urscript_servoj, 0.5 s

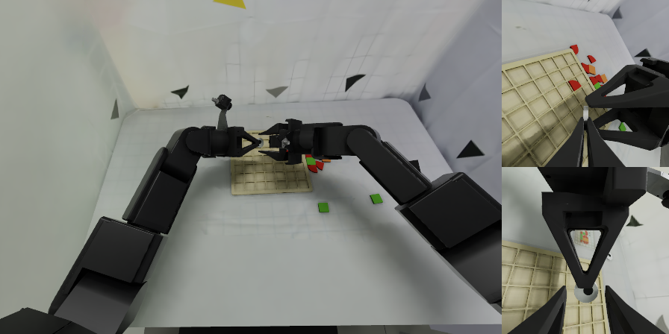R joints -27 22 39 -86 15 47 -1, 555 -6 96, 32 82 -47, 82 1 58, 39. L joints 15 -9 -19 86 58 -10 -60, 554 17 96, 33 -81 -48, -47 -58 67, 3. Torso joints 60. Base. Camera 220 24 555, 50 0 -87, 0 -100 0
servoj([-0.4797, 0.3900, 0.6877, -1.5056, 0.2570, 0.8164, -0.0175]) # right
rq_move(154) # right
servoj([0.2566, -0.1642, -0.3277, 1.5043, 1.0183, -0.1791, -1.0404]) # left
rq_move(248) # left
set_torso([0.060])
set_base([0.000, 0.000, 0.0000])

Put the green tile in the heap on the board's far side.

servoj([-0.4836, 0.4963, 0.5850, -1.5224, -0.0475, 1.0411, 0.2354]) # right
rq_move(122) # right
servoj([0.2600, -0.1794, -0.2320, 1.5141, 1.0673, -0.0240, -1.0745]) # left
rq_move(255) # left
set_base([0.000, 0.000, -0.0004])
